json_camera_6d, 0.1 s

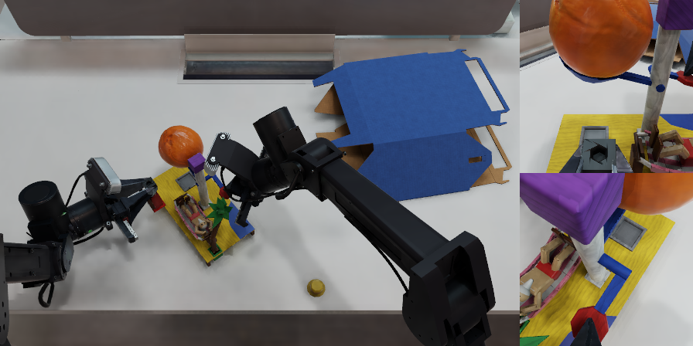R -54 29 872, -63 23 74, 30 -81 51, 0. L -205 25 883, 78 -43 45, 61 66 -44, 20. Camera 867, -1 -53 -85
{"right": {"position": [-0.054, 0.029, 0.872], "rotation": [-0.720, -0.538, -0.438, 0.298, -0.810, 0.505], "gripper": 0.000}, "left": {"position": [-0.205, 0.025, 0.883], "rotation": [0.114, -0.617, -0.778, 0.611, 0.662, -0.435], "gripper": 0.020}}

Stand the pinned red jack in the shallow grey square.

{"right": {"position": [-0.052, 0.031, 0.874], "rotation": [-0.727, -0.539, -0.426, 0.303, -0.808, 0.505], "gripper": 0.000}, "left": {"position": [-0.201, 0.013, 0.892], "rotation": [0.114, -0.605, -0.788, 0.616, 0.665, -0.422], "gripper": 0.000}}
